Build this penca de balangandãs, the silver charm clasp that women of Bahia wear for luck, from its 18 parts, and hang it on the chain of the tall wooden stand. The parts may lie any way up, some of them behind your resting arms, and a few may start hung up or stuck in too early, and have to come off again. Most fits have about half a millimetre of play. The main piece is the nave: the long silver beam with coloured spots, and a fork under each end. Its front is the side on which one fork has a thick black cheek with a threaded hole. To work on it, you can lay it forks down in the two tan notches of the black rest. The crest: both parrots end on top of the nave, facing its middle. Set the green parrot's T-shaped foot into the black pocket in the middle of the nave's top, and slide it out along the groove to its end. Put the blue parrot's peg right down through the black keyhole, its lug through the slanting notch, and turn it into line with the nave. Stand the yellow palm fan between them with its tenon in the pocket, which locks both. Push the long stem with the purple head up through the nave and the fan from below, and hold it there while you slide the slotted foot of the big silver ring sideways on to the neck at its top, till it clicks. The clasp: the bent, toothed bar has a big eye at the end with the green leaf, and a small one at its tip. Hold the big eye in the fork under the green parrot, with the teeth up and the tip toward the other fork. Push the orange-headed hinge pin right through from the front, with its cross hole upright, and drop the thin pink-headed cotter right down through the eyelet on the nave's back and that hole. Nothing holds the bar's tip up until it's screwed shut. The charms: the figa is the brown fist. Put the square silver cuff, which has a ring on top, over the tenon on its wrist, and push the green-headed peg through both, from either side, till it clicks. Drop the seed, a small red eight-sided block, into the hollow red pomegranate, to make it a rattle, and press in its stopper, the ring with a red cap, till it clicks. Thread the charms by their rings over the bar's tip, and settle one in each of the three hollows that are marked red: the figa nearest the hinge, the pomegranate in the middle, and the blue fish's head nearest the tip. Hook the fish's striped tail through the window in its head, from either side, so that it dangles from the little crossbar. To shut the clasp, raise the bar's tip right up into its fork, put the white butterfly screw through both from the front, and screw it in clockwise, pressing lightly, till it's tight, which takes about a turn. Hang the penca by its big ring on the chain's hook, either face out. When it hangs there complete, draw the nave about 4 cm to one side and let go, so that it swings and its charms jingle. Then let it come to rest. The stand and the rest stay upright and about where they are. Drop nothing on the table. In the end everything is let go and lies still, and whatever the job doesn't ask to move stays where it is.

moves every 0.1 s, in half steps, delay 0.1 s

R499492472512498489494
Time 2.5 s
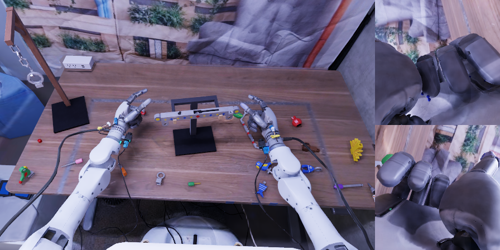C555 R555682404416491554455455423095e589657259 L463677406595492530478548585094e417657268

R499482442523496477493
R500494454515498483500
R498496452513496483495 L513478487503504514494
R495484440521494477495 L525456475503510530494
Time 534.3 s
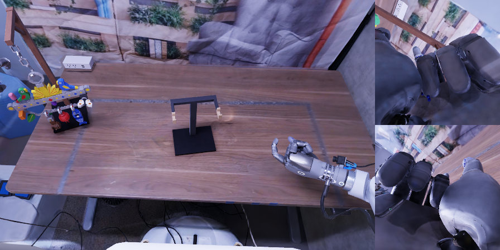C555 R582674359485502599599504515039e623622233 L359629386459571557515444581045e376607244

L468520501477484473500
L468526501477484473500e500486542
L466536502475484473494e502490546
L468534505477484473494
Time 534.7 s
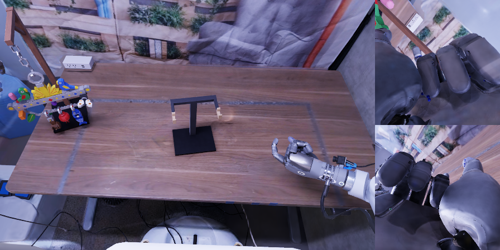C555 R582674359485502599599504515039e623622233 L354634386470587539495458591041e376603250

L466538506477484473500
L464550500475484475500
L458560496473484477500e507508562
L462554498477486479500e511540564
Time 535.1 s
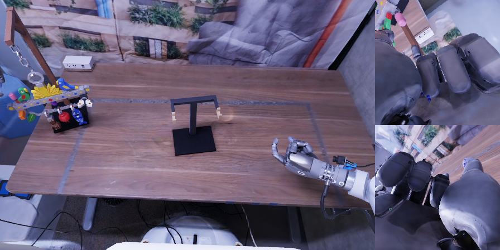C555 R582674359485502599599504515039e623622233 L348643386485597521479476595036e377598260

L483528513489488480500
L497520520495492484500
L499518514498496490500e514530539
L496524506498498494500e514528533
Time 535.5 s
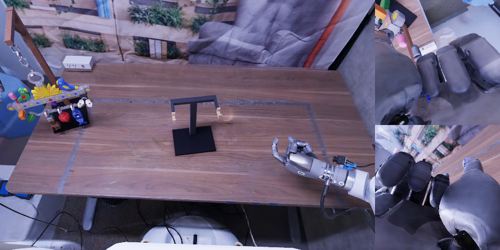C555 R582674359485502599599504515039e623622233 L344651385494599510470489595036e378604269

L500512510500498492500
L500508508500498494500
L498510506
L498516502498498496500
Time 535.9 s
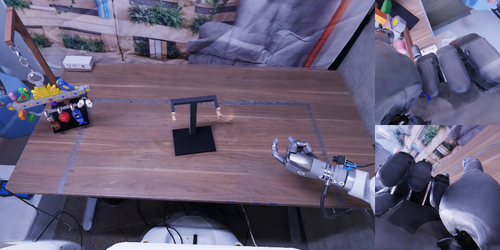C555 R582674359485502599599504515039e623622233 L343654386497600509469491594036e380607274

L498518502
L498516502498498496500
L500510502
L500504500
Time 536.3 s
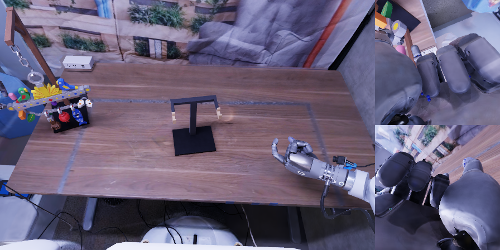C555 R582674359485502599599504515039e623622233 L343657387500600508467493594036e381608276

hold
hold
L504518500496502500495
L506530500494502498495
L508530502496502496500
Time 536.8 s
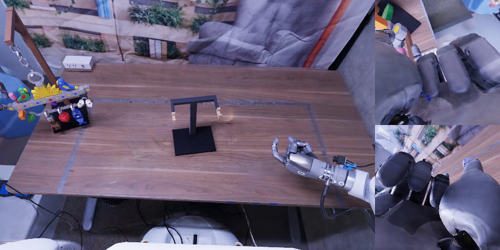C555 R582674359485502599599504515039e623622233 L343660386500600506468494594032e382608278

L506518504
L502514504
L502516502
L502518502
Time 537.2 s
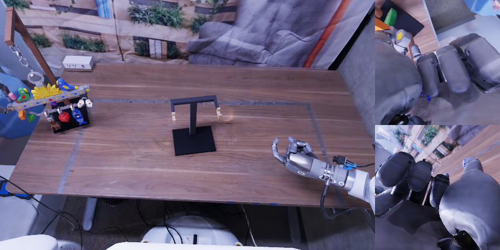C555 R582674359485502599599504515039e623622233 L344663387501600505468496595031e383608281

L502516500e507500518
L502512502498500500495e507500514
L508498508502500496495e502500508
L506498506500500498492
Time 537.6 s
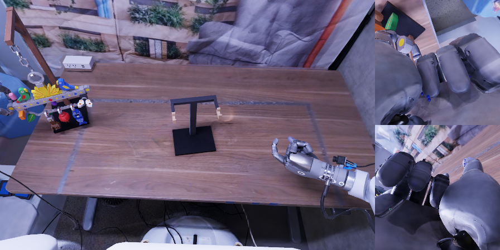C555 R582674359485502599599504515039e623622233 L344666387501600504468497595027e384609282

L502502502500500500492
L502502502500500502492
L502502500500500500493
L500502498500500500494
